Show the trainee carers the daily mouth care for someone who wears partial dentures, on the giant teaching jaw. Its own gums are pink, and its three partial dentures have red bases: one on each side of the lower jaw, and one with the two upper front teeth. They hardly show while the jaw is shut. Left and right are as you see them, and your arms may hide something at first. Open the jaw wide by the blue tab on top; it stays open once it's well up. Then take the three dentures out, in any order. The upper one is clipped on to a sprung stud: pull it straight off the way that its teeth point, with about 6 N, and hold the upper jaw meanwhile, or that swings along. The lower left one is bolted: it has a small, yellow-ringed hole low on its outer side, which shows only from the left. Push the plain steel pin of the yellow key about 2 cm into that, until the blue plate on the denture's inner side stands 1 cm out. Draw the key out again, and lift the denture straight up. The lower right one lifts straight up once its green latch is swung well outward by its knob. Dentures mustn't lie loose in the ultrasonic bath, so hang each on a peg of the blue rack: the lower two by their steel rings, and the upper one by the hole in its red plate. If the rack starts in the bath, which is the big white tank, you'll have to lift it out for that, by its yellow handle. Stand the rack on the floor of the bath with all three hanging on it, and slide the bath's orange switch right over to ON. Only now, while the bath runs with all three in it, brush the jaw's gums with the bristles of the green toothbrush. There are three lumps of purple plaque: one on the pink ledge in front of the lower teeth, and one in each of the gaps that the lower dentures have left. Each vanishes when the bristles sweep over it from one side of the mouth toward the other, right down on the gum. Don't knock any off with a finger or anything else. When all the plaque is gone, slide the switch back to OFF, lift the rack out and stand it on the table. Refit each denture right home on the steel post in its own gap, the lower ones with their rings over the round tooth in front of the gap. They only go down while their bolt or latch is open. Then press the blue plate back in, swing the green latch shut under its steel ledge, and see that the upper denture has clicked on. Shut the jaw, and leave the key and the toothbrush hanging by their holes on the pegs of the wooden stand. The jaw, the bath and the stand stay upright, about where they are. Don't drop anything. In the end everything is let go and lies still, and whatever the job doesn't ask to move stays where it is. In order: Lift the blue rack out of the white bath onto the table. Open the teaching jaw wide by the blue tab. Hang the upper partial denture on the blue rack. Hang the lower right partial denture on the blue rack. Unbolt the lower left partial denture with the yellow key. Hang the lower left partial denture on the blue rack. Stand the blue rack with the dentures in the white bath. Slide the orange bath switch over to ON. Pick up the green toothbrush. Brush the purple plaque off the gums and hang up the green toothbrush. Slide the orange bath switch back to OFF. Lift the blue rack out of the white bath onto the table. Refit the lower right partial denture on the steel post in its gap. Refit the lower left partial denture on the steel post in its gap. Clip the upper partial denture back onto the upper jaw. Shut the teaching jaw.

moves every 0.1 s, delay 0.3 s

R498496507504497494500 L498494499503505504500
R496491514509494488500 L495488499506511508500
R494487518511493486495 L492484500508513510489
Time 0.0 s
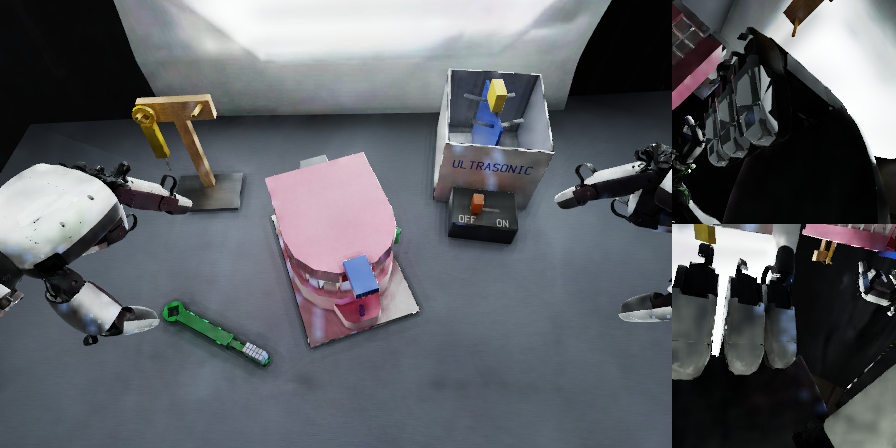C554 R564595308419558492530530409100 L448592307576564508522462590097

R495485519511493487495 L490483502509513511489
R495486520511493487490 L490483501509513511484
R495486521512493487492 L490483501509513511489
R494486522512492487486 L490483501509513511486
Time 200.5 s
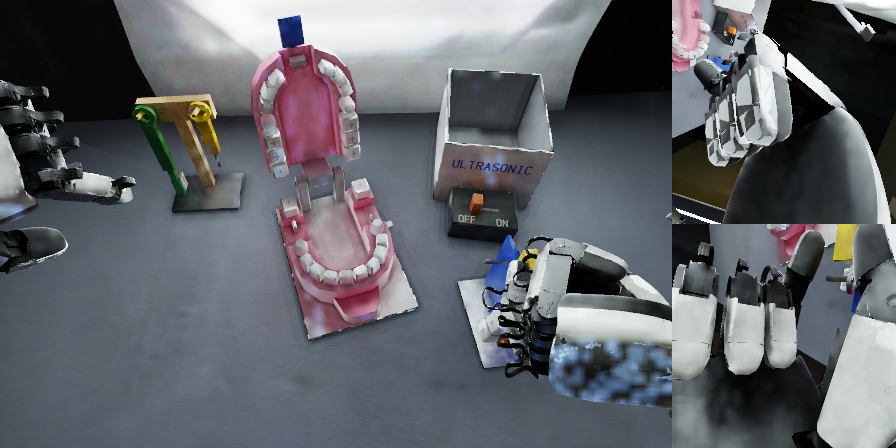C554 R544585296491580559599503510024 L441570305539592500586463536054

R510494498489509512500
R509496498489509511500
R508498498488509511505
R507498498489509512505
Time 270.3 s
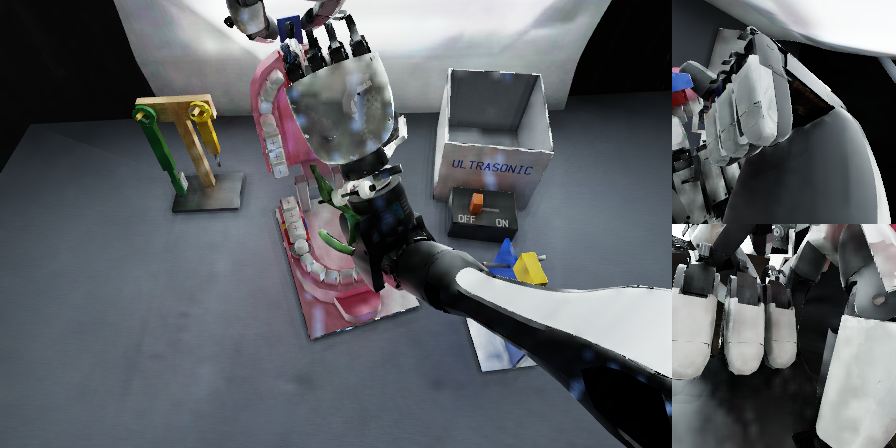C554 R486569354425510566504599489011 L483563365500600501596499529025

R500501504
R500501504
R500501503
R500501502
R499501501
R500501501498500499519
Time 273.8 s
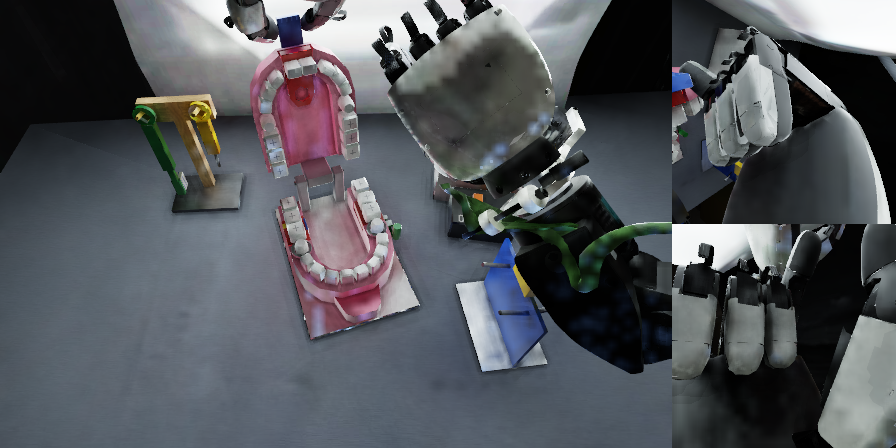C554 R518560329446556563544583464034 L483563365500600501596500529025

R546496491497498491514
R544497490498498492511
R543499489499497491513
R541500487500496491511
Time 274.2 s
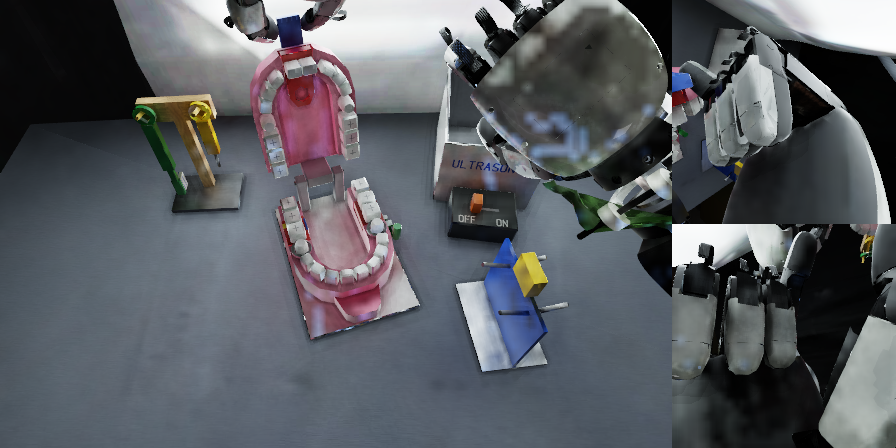C554 R532559325448565556554575463045 L483563365500600501596500529025

R539499488501496492509
R527498493502497494507
R523500498504498495505
R521502499504498496505
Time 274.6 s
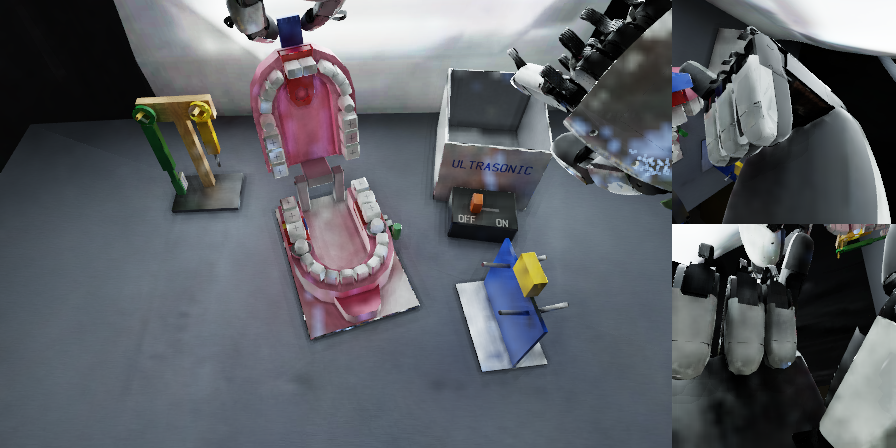C554 R545560320451571550563569465052 L483563365500600501596500529025

R518505499503497496505
R515503500503497497505
R513502501503498497500
R510502501503499498500
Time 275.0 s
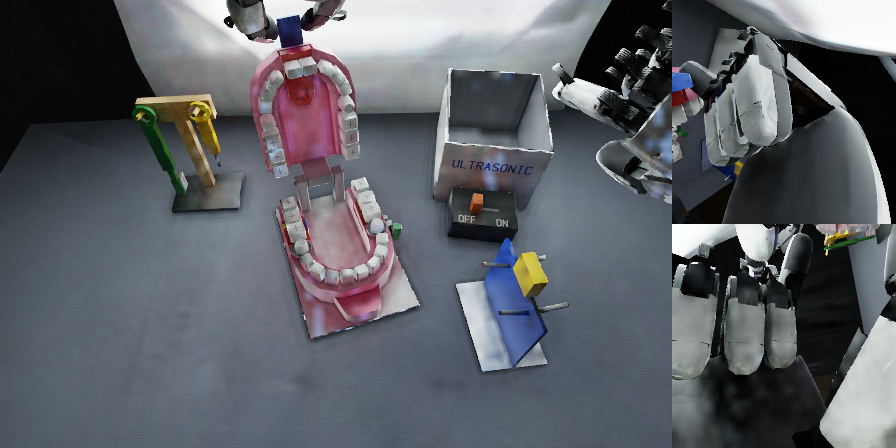C554 R552561318453572551568567469053 L483563365500600501596500529025

R509502500502499498500
R508502500502499498500
R508502500502498498500
R507502500
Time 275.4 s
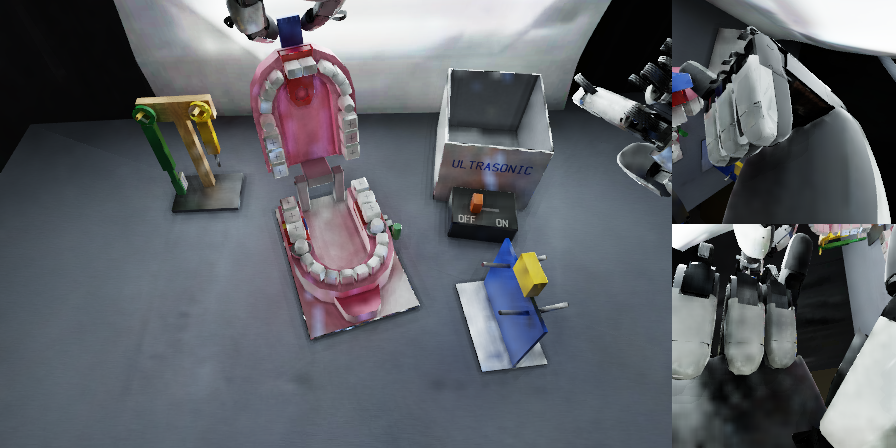C554 R557562318454571553571565474053 L483563365500600501596500529025

R505501501
hold
hold
hold
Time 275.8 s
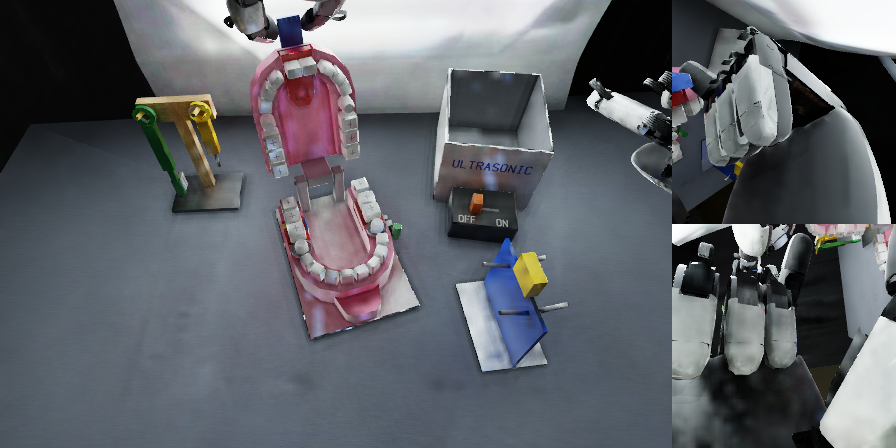C554 R559562318454571553573564476053 L483563365500600501596500529025

hold
L502497492
L504494484502499500490
L506493475503500501490
L507492469503500501490
L508494464504500501490
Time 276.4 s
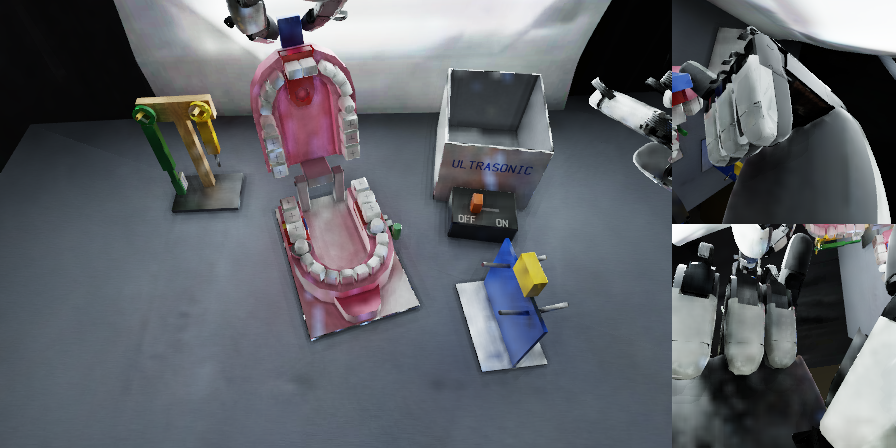C554 R559562318454571553573565476054 L483562364499600501596500530025

L508496461505501501490
L505499473503501501490
L505501474502501501490
L507503469503500501490
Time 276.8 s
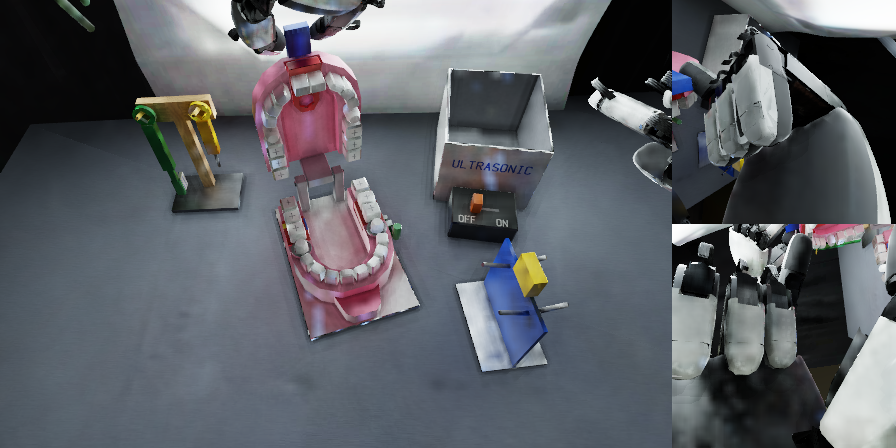C554 R559562318454571553573565476054 L487559351498600508595500531025

L506503475
L506506474502501501490
L507509469503500501490
L506507476
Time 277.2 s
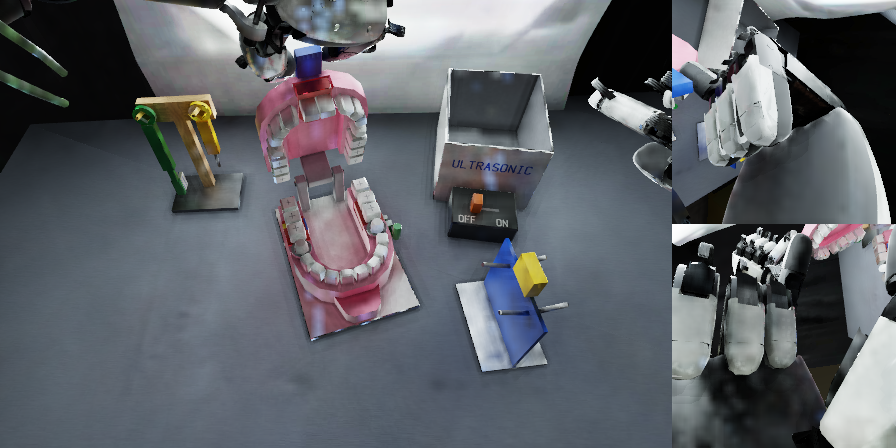C554 R559562318454571553573565476054 L490559341496599512595500530025

L507510474502502501490
L507514470503500501490
L506511476
L506515476502501502490
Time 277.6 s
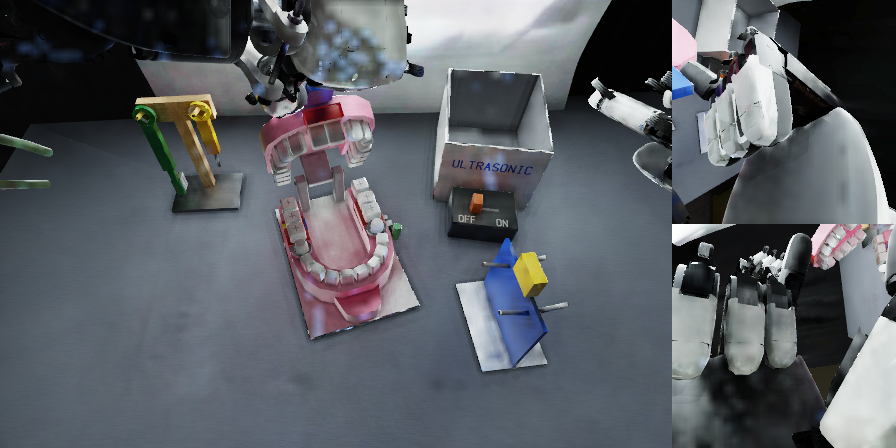C554 R559562318454571553573565476054 L493562332495599516595500531024

L507519473503500501490
L506515479503502501490
L505518479503502502490
L506523476503500502490
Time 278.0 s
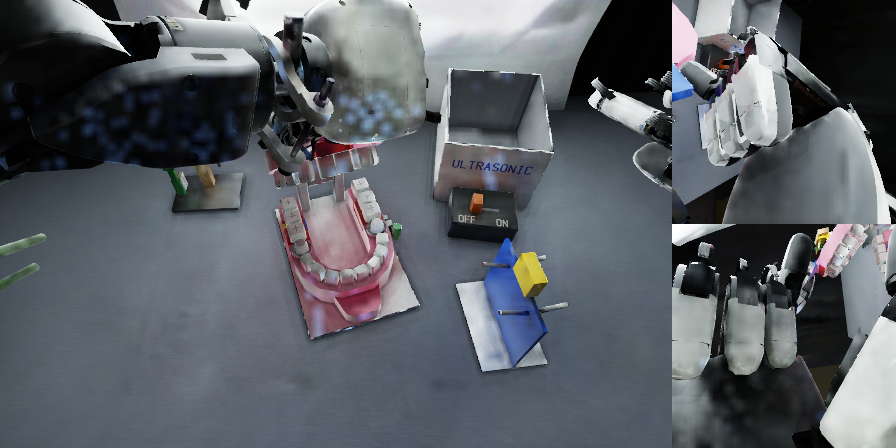C554 R559562318454571553573565476054 L496567323495598520595498532024

L505517483504502503490
L505520484505503504490
L506526481505501502490
L504519486505502503490
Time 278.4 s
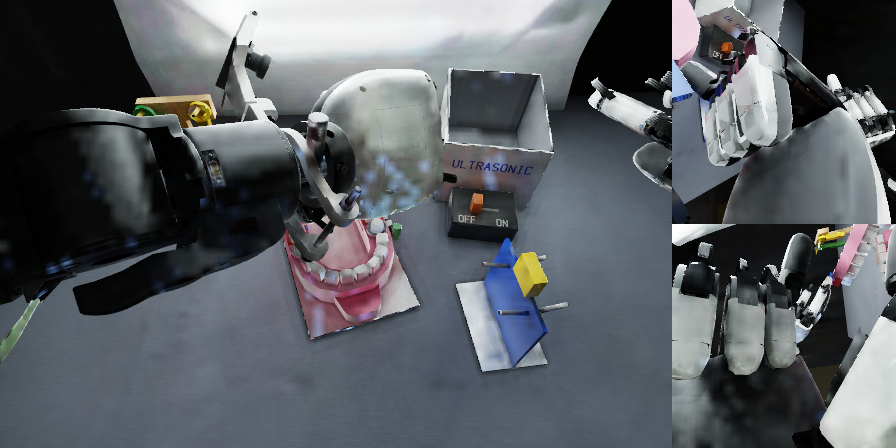C554 R559562318454571553573565476054 L498574315494597523595499531024

L505523486505503504490
L506527485505503503490
L504524487503502503490
L504521490502502503490
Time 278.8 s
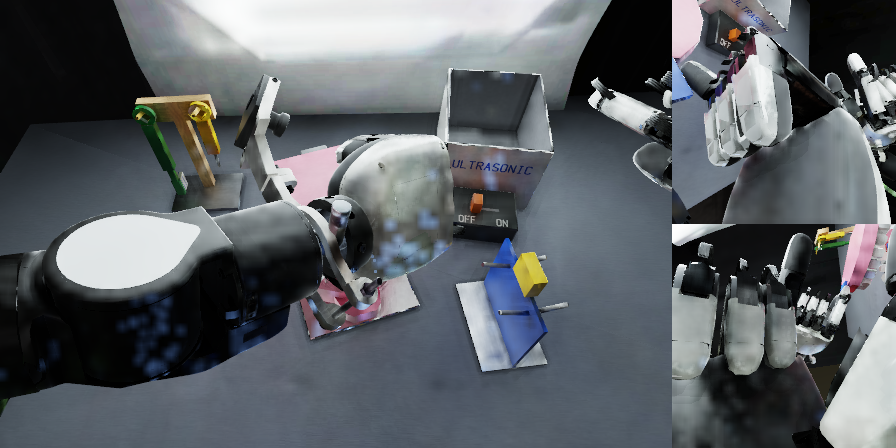C554 R559562318454571553573565476054 L500581309493596527595498531024

L504520491
L503519492501502501490
L503517493
L503514494
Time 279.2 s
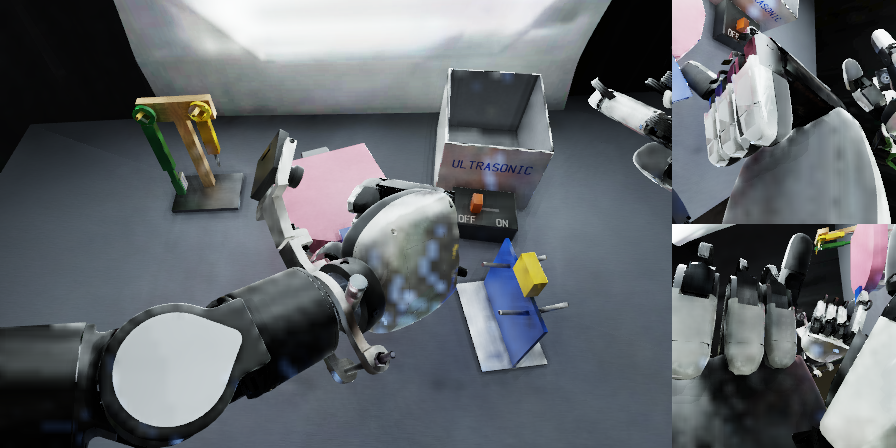C554 R559562318454571553573565476054 L501588306491594532595499531024

L502512495
L502511495500501501490
L502511496
L502512495
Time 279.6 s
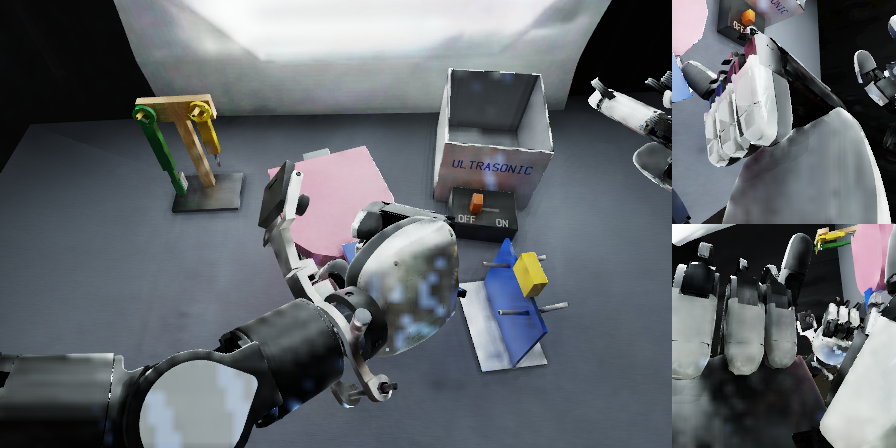C554 R559562318454571553573565476054 L502593304491594533595498530024

L502510496
L502507497499501501521
L501505497499501501521
L501505497499502501516
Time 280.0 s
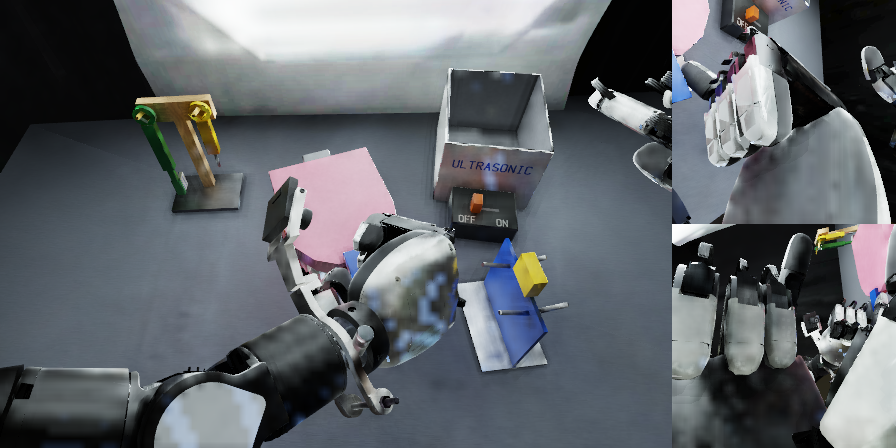C554 R559562318454571553573565476054 L502595304491593535595498531024

L501503499499502501510
L500502500500501501507
L500500500500500501505
L500500500500500501505
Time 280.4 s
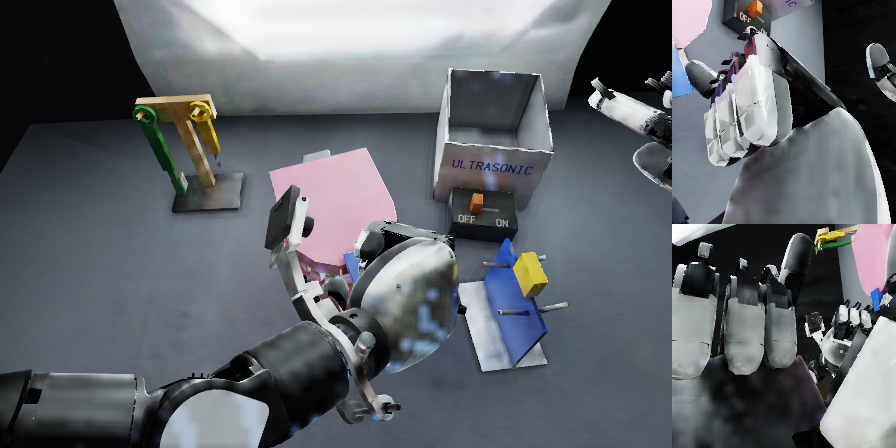C554 R559562318454571553573565476054 L502597302491594533595499530035

hold
hold
hold
hold
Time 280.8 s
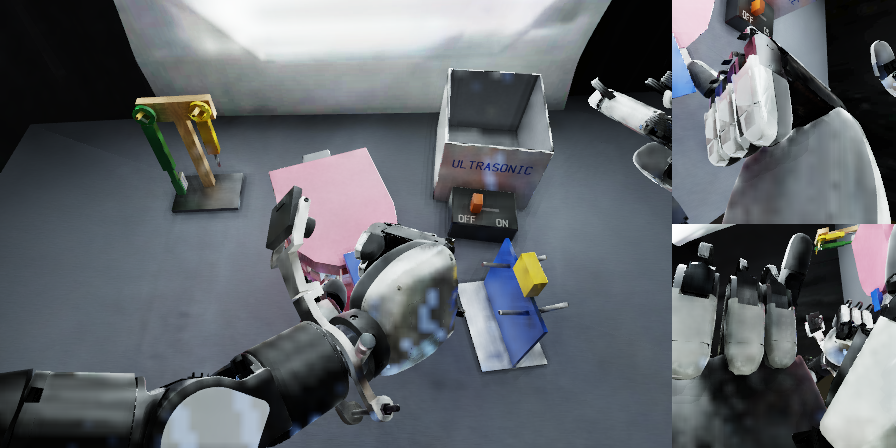C554 R559562318454571553573565476054 L502597303489594533595500530036

hold
L502487495
L503473491
L486467492496502500500
L467468496492502502500
L453475502494501503508
L452481504495499500508
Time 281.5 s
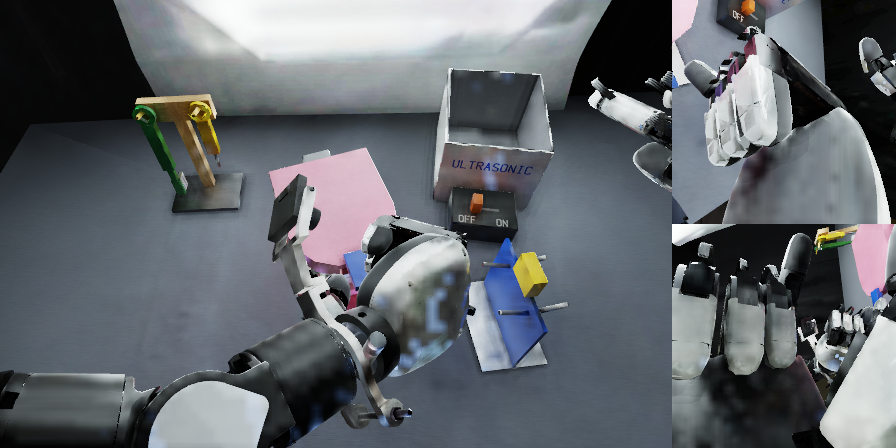C554 R559562318454571553573565476054 L503591300490594533596501528036

L453485504497500502507
L455486505499500502511
L455486506501499501510
L456487505502499500508
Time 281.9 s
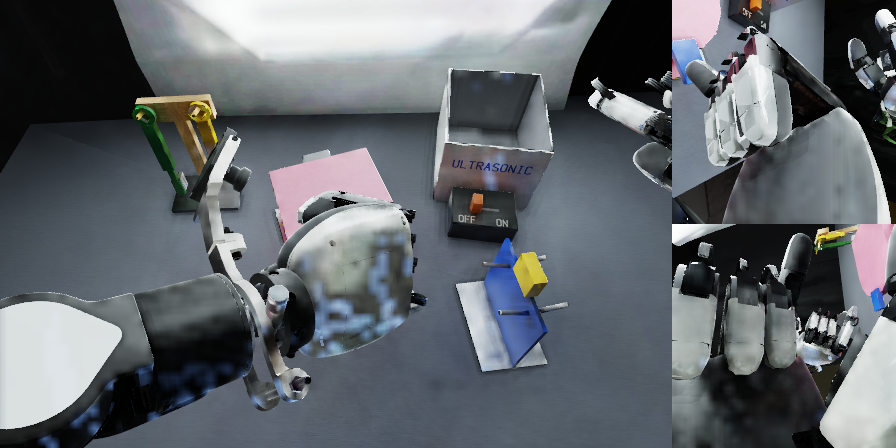C554 R559562318454571553573565476054 L490583299489596525597505524039

L456488505502497498511
L456491503500494496510
L455492503500493497508
L455491505502494498509
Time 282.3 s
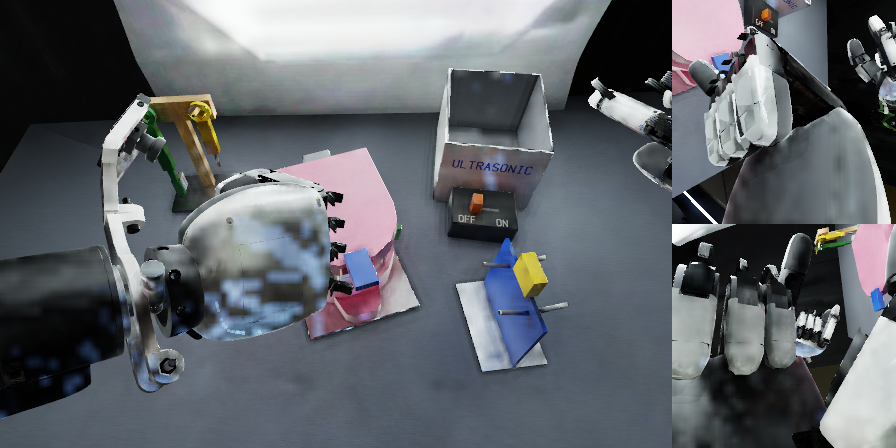C554 R559562318454571553573565476054 L474576301488595529598506520046

L456491505502494499508
L460492504501494499507
L472494504502496500505
L477495503502497500505
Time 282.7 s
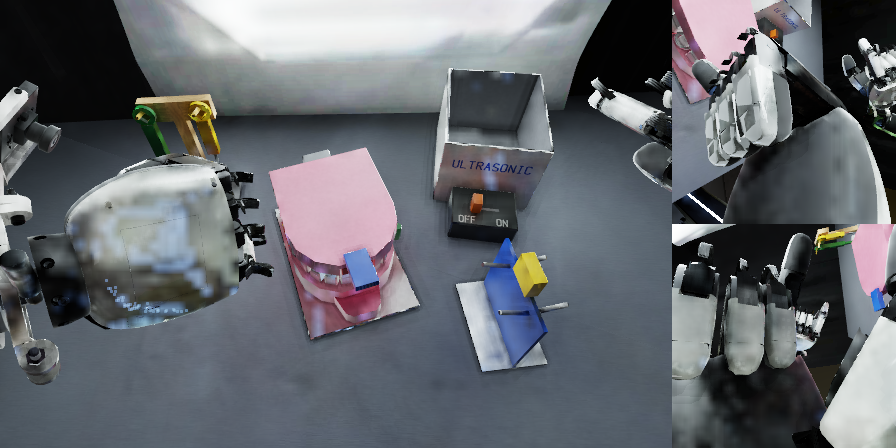C554 R559562318454571553573565476054 L459573302490595530597502526052

L480497502501499500505
L481497502
L482497503501499500500
L486497502
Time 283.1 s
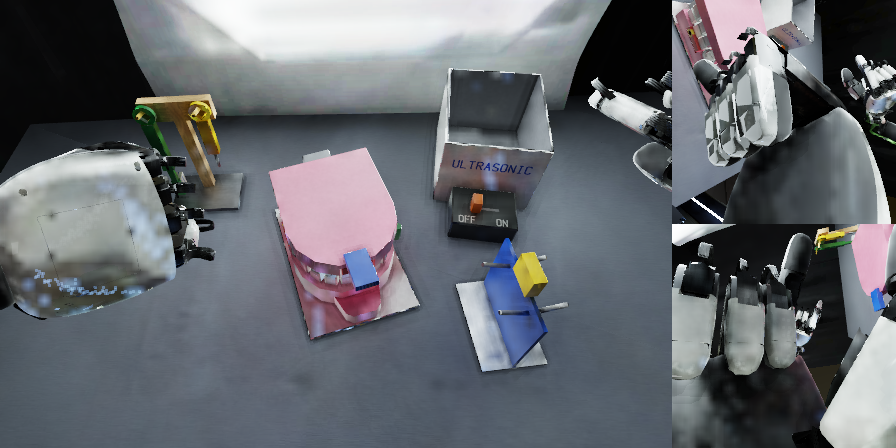C554 R559562318454571553573565476054 L451571303490594532596500529054

L488499501
L490498502
L490498502501499501500
L490498501
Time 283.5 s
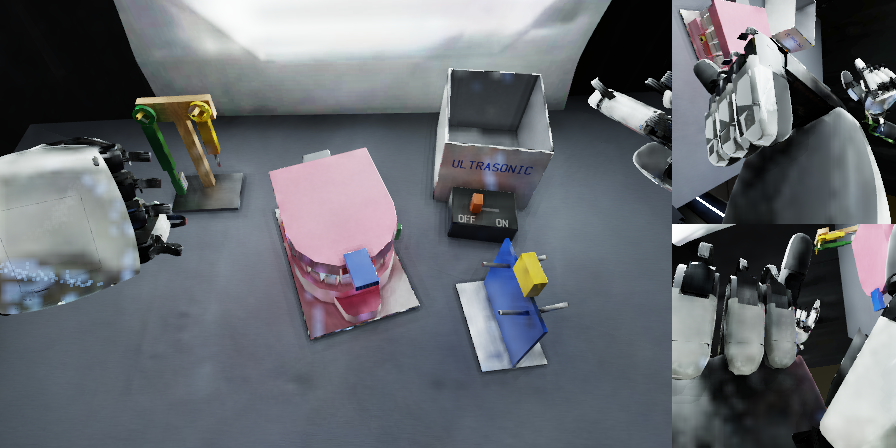C554 R559562318454571553573565476054 L445571304490594532596500529054

L491499500
L494499501
L497499501
hold
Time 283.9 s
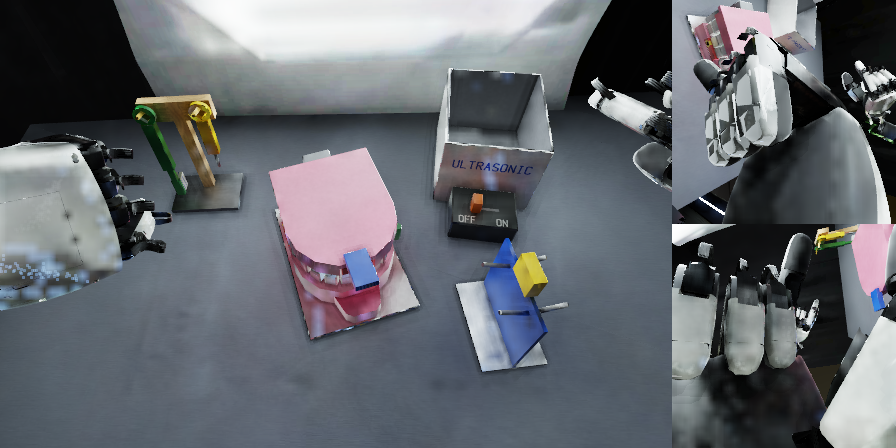C554 R559562318454571553573565476054 L442570304490594533595500530054

hold
hold
hold
hold
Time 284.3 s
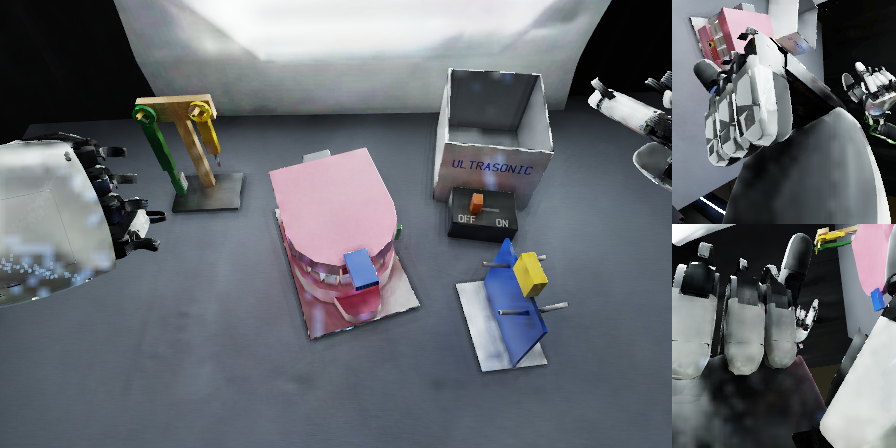C554 R559562318454571553573565476054 L442570305489594533595500530054

hold
hold
hold
hold
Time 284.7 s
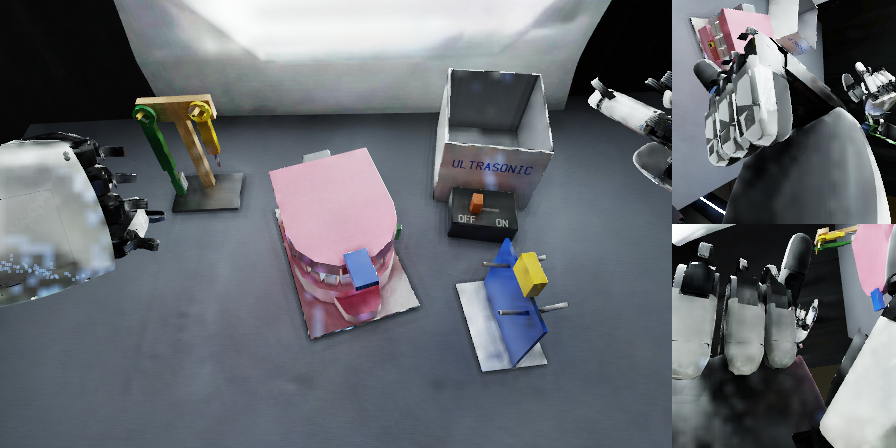C554 R559562318454571553573565476054 L442570305489594533595500530054

hold
hold
hold
hold
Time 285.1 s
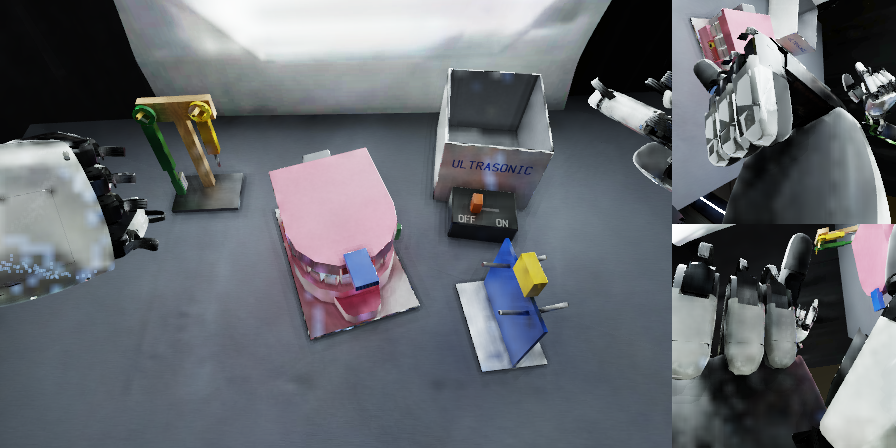C554 R559562318454571553573565476054 L442570305489594533595500530054

hold
hold
hold
hold
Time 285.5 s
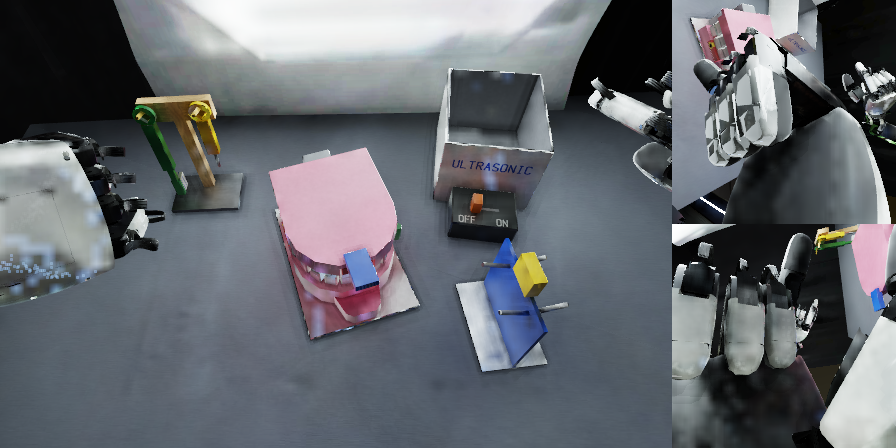C554 R559562318454571553573565476054 L442570305489594533595500530054

done
